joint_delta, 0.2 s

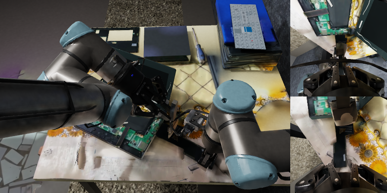R joints 96 -95 148 -144 -90 -230, 282 -136 22, 0 0 -100, 83 -56 0, 54. L joints 58 -80 128 -149 -141 83, 351 -12 157, -32 -72 -61, 88 -47 9, 19. Camera 1 4 716, 59 7 -81, 4 -100 -6

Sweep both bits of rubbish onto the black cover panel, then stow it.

R500500500500500500460 L501493496510500502481
